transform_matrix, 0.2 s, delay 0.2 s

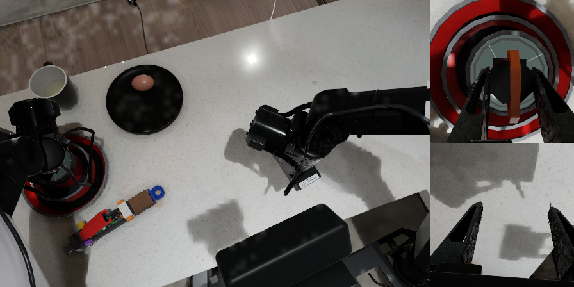R 262 -142 106, 2 1 -100, -99 -10 -2, 60. L 491 319 87, 35 36 -87, 73 -69 0, 36. Camera 186 51 718, 29 -13 -95, -41 -91 0
right matrix: 0.099 -0.995 0.018 0.262 -0.995 -0.099 0.006 -0.142 -0.004 -0.019 -1.000 0.106; gripper: 0.060
left matrix: 0.594 0.725 0.348 0.491 0.629 -0.689 0.361 0.319 0.501 0.004 -0.865 0.087; gripper: 0.036

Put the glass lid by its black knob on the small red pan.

right matrix: 0.098 -0.995 0.019 0.262 -0.995 -0.098 0.005 -0.142 -0.003 -0.019 -1.000 0.106
left matrix: 0.601 0.722 0.343 0.490 0.626 -0.692 0.359 0.319 0.497 -0.001 -0.868 0.080; gripper: 0.000
